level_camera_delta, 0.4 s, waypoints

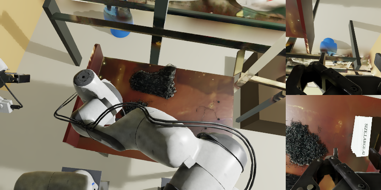R -173 961 273, 1 100 -8, -100 1 -1, 60. L -460 738 359, 5 88 48, -100 1 10, 88. Camera 1163, 1 93 36, 100 -2 0

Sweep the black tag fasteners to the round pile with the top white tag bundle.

R453548512497502502499 L500500502500500500500
